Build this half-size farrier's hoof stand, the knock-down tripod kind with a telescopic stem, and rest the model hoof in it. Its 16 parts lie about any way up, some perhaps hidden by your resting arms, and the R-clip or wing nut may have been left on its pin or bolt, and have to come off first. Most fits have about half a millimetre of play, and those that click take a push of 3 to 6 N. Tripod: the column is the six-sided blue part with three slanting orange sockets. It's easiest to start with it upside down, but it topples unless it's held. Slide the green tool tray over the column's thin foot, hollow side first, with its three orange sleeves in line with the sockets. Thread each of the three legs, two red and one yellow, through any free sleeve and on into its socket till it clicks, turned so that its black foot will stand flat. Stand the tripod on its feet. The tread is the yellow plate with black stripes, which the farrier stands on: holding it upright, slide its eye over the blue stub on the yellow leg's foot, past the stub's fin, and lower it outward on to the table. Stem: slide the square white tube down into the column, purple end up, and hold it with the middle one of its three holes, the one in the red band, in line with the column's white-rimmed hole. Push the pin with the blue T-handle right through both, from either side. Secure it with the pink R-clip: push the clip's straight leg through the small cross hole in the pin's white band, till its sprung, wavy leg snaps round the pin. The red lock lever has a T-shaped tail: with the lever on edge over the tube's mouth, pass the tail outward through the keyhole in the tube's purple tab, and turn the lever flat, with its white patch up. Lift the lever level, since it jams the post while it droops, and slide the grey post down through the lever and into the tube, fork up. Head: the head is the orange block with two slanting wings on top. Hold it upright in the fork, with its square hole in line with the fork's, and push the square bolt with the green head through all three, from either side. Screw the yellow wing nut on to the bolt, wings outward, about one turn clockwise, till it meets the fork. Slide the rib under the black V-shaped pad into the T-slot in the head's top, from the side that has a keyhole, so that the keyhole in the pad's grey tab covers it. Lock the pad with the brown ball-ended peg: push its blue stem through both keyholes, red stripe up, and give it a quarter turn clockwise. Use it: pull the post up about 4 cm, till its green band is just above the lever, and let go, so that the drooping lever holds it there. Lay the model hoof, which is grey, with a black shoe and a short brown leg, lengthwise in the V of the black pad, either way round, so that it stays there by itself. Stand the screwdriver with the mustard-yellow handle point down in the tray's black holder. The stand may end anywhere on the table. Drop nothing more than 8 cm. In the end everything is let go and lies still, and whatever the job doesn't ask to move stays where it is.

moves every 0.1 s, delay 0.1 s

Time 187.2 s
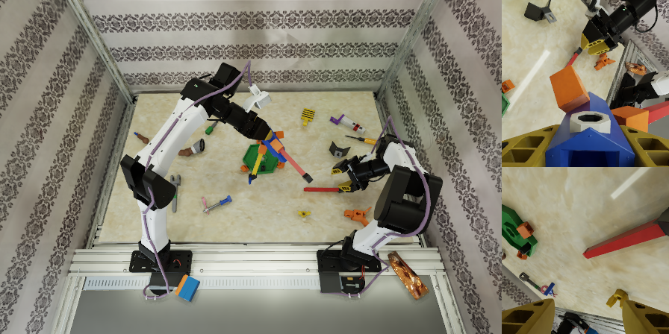C561 R569716359437577512553554434047 L509669370577563487538439431038

R464465506539468503500 L482576525465484509490
R465465507540468503500 L480568518465485508490
R465464507541468503500 L478562511464485506490
R465463508542467503500 L477561508463484506490
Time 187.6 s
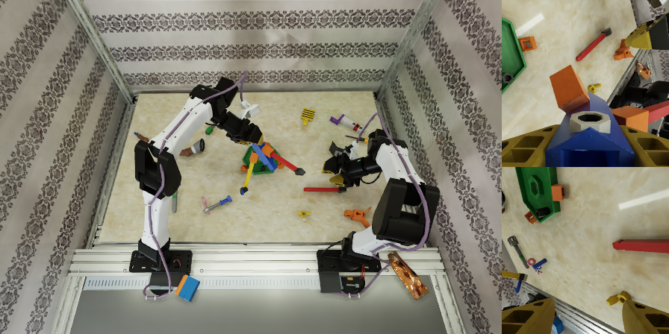C561 R559709359433573514568568473047 L502691377572565477554426460038

R465463508542467503500 L477557502464485506490
R465462508542467503500 L479552499466485505490
R466459510543467503500 L484539497472488504490
R466456511545467504500 L489528496477491503490
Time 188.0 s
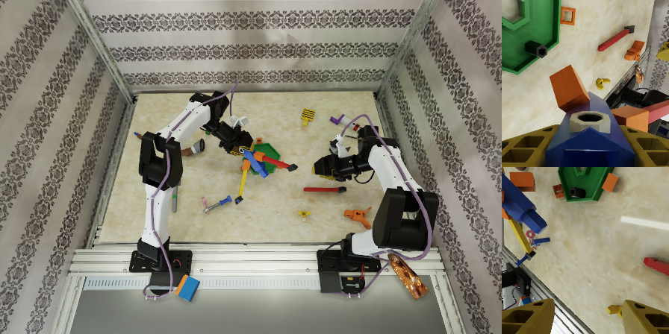C561 R550704358429569512570569517047 L494706378572561468562422491038

R468454513544469504500 L495518498484494501490
R469454512542471505500 L497513496487495501490
R475459511535477505500 L498511496489496501490
R480463509528482506500 L498511496490497501490
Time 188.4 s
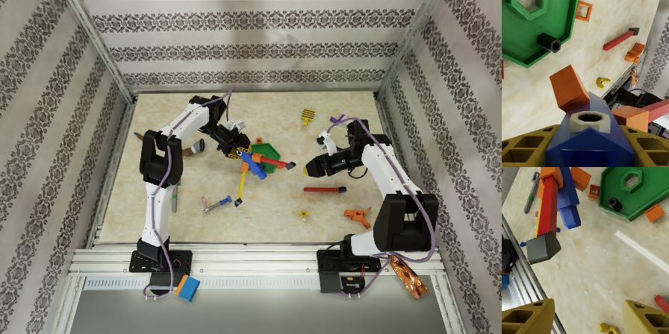C561 R542699358426566511559558556047 L493709378574559466562422500038

R486468508521489506500 L498511497491497501490
R489470507517492506500 L498510497491497501490
R490473506514495506500 L497510497492497502490
R490473506513496506500 L497509498493498502490
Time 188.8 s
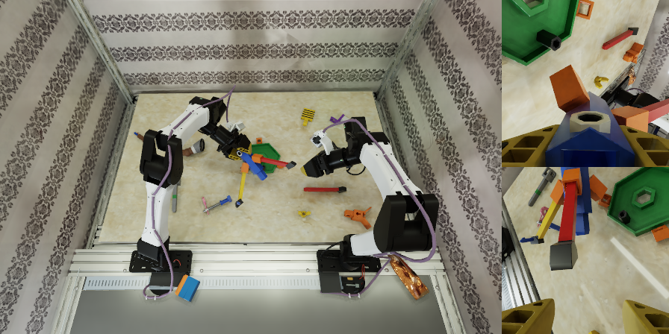C561 R540697359425565511553551567047 L493710378574557465562422504038

R490473507512496506500 L498505498496499501490
R491473506511496506500
R492476506510497506500
R495484503507498504500 L500498499
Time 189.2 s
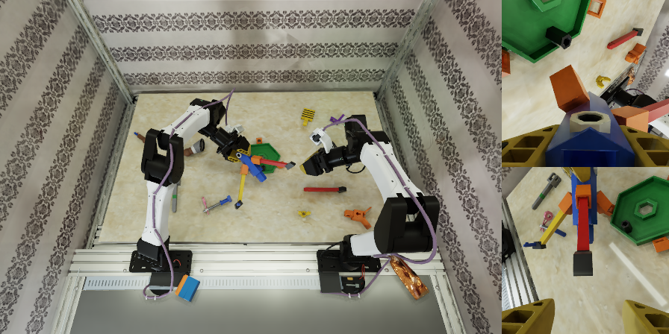C561 R539693360423562513550548572047 L492712378574556463563423509038

R497493501503499502500
R499498501
hold
hold
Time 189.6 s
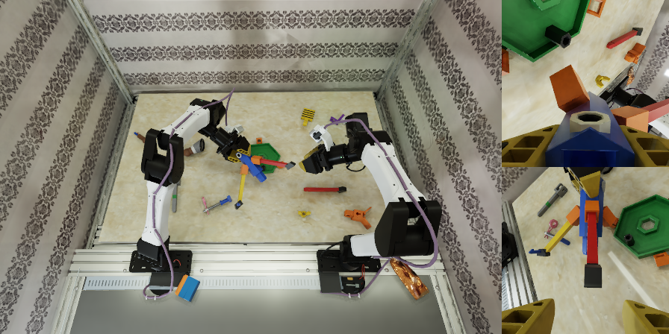C561 R537690360421559515548546575047 L492712378574556463563423509038

hold
R500502500
R500502500
R499504501
R497506501
R492511501500501501500
R488517501
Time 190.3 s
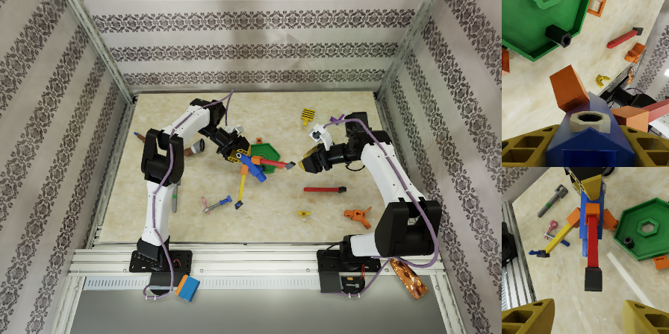C561 R537690361420559515547544576047 L492712377574556463563423509038

R486523500499502501500
R486522500499503501500
R491516502499504500500
R493513503499505500500
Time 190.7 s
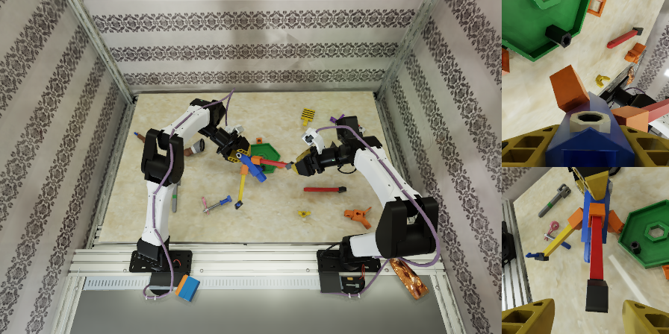C561 R531694361419557514545545577047 L492712377574556463563423509038

R494512504499505499500
R494515502498504498500
R497514501498504498500
R499515502498504497500
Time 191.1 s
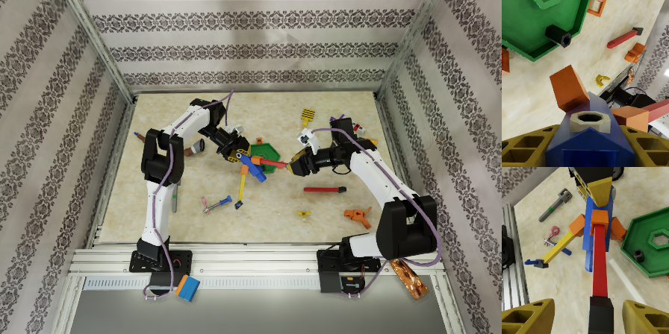C561 R528695362418555515544544578047 L492712377574556463563423509038

R499517502497505497500
R498518501497504497500
R499518501496504497500
R500517501496504497500
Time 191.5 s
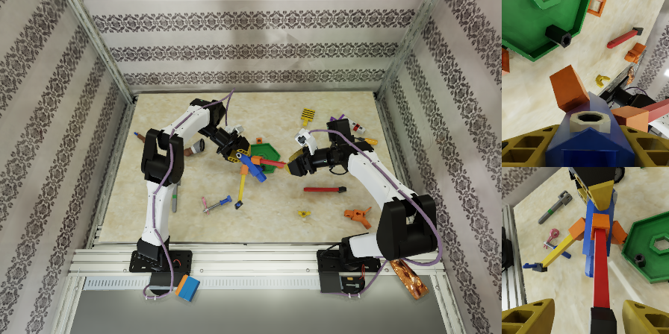C561 R526696362417554515543544579047 L492712377574556463563423509038

R501517501496505496500
R502518501496504496500
R503518500495504496500
R504517500495504496500
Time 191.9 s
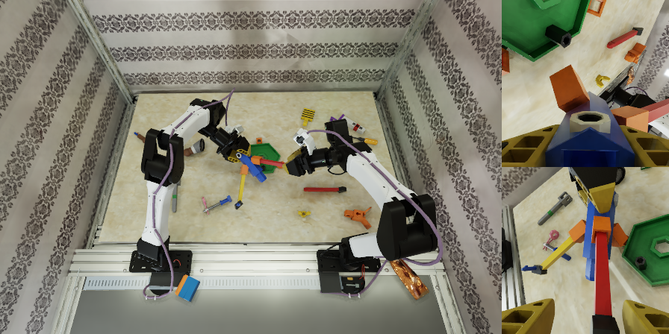C561 R525696362417554516544543579047 L492712377574556463563423509038

R505518500495504496500
R505518500495504496500
R504515500496504497500
R503510500497503498500
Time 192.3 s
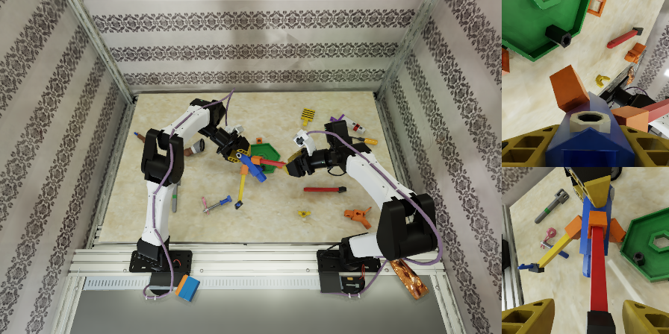C561 R526698362419556516546544577047 L492712377574556463563423509038

R501505501
hold
hold
hold
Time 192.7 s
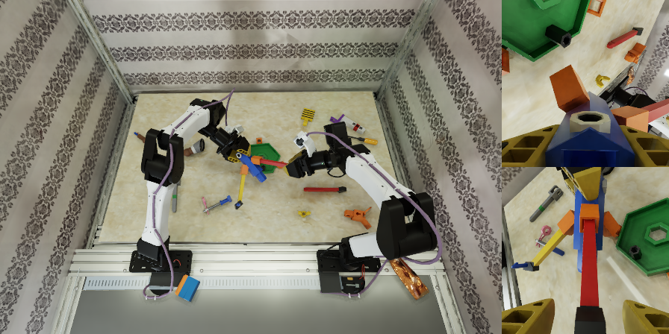C561 R526700362420557517548545575047 L492712377574556463563423509038

hold
hold
R500500499500499500460
R500500499500499500460
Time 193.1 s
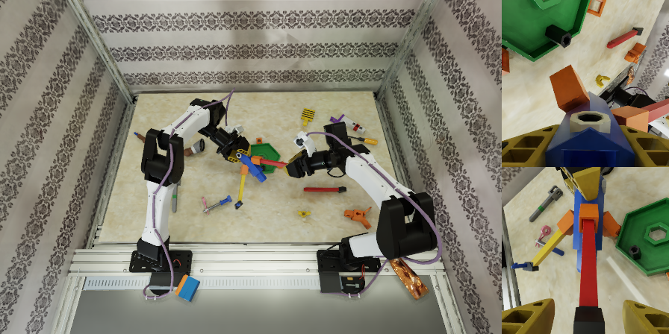C561 R526700362420557517548545575037 L492712377574556463563423509038

R500500499500499500474
R500500499500500500485
R500500499500500500485
R500500499500500500485
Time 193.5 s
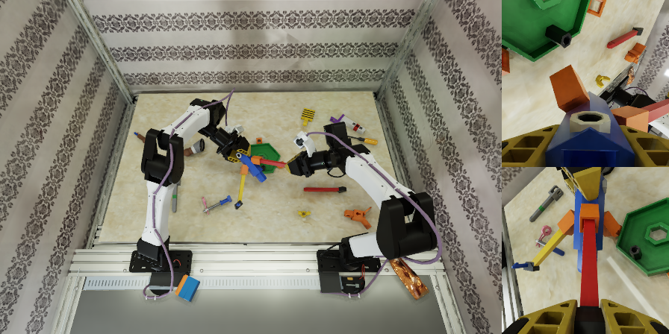C561 R526700362420557517548545575016 L492712377574556463563423509038

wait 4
R501500499 L500500501
R502499499 L499500501
R504499498 L498501502501500502490
R506499497 L496503503
R509499496499501499490 L494505504501500503490
R510498494 L492507505502499504490
R513498493 L490508506502499506490
R515497492497501499490 L488510507502499507490
R519497491497502498490 L486514508502499508490
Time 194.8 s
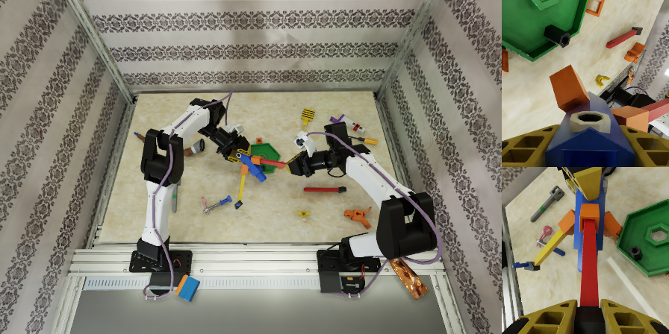C561 R526700362419556517547545576016 L492712377574556463563423508038

R522496490498502497490 L484516509502498509490
R525495489498502497490 L482517511502498509490
R527494489498503496490 L479518512503498509490
R527494490499503496490 L477519514504498510490
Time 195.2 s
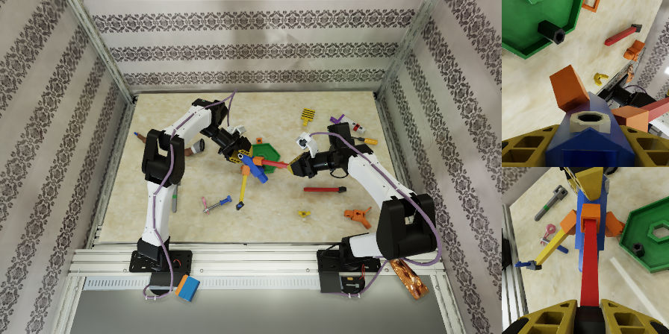C561 R528700361418556515546547575016 L494712376574556462563423509038

R526493490499503496490 L474519516504497510490
R526493491499503496490 L472520518505497510490
R527492491499503496490 L470520519505496510490
R525492491499504496490 L468521521505496510490
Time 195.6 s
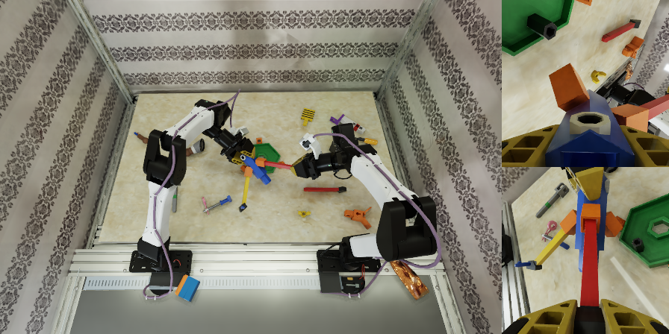C561 R530699360418555515545546576016 L496711374573555460562422509038

R525492492498504496490 L467521522506496511490
R524492492498505496490 L465522523506496511490
R523492492497505496490 L464522524506495511490
R522493493497505496490 L463523524506495511490
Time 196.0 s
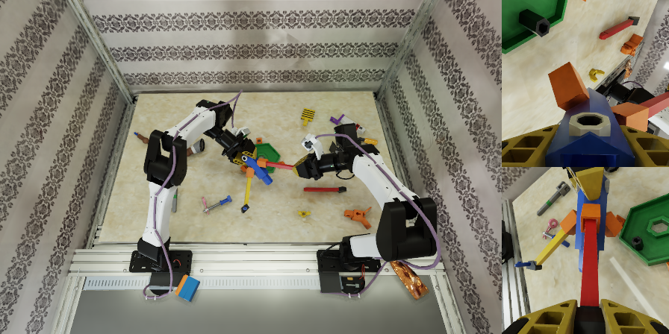C561 R532699359418555515544545577016 L497711373573554459562422508038

R521493493497505496490 L463523525506495511490
R521493493496506496490 L463524525505495511490
R521494493496506496490 L463524525505495511490
R521494493496506496490 L463524525505495511490
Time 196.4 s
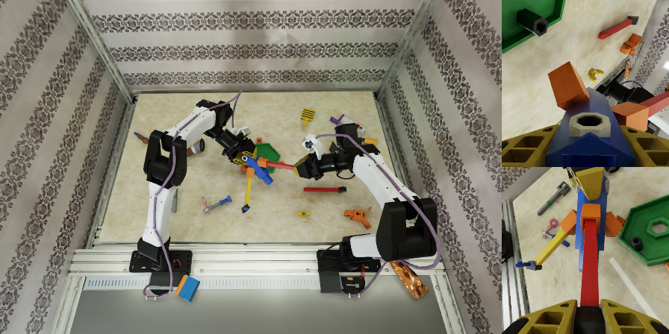C561 R532699359418555515544545578016 L497710373573554459562422508038

R521494493496506496490 L463524525505495511490
R521494493496506496490 L463524525505495511490
R521494493496506496490 L463524525505495511490
R521494493496506496490 L463524525505495511490
R521494493496506496490 L463524525505495511490
R521494493496506496490 L463524525505495511490
R521494493496506496490 L463524525505495511490
R500500500500500500490 L500500500500500500490
hold
L498501502
R502500500 L498501502
L498501502
R500500500 L498501502
R499500500500500500490 L498501502
L498501502
L498501502
L498501502
L498501502
L498501502
L498501502
L498501501
L498500501
L499501501
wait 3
L499500500
L501500499
hold
hold
L502500500
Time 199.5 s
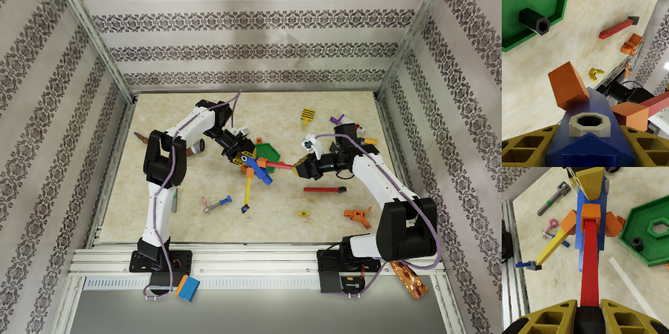C561 R531699359418555514544545578016 L497710373573554459562422508038

L502500500
L502500500
L502500500
L502500500
L502499500
L502499500
L502499500
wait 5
R500501500498502499490 L501500500
R499502501497503498490 L500501501
R499502501496505496490 L498502502
R500503501494507495490 L497503503501500501490
R505501500495507495490 L495504504
